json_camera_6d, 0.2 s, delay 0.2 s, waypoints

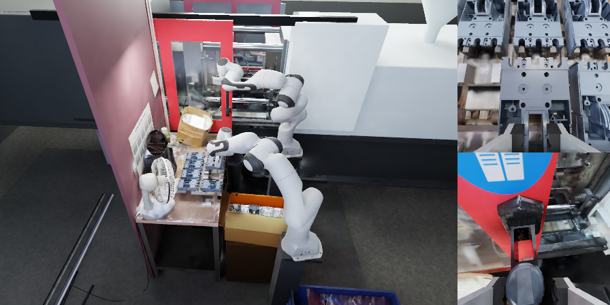R -7 -483 2117, 11 36 93, 98 13 -17, 39. L -79 64 1981, -22 73 65, 6 -65 75, 20. Camera 1460, 0 -77 -64
{"right": {"position": [-0.007, -0.483, 2.117], "rotation": [0.180, -0.925, 0.335, 0.977, 0.128, -0.170], "gripper": 0.039}, "left": {"position": [-0.079, 0.064, 1.981], "rotation": [-0.973, -0.210, -0.098, 0.065, -0.653, 0.755], "gripper": 0.020}}

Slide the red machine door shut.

{"right": {"position": [-0.010, -0.485, 2.123], "rotation": [0.185, -0.929, 0.320, 0.977, 0.138, -0.165], "gripper": 0.017}, "left": {"position": [-0.083, 0.076, 1.998], "rotation": [-0.970, -0.216, -0.107, 0.064, -0.660, 0.748], "gripper": 0.013}}
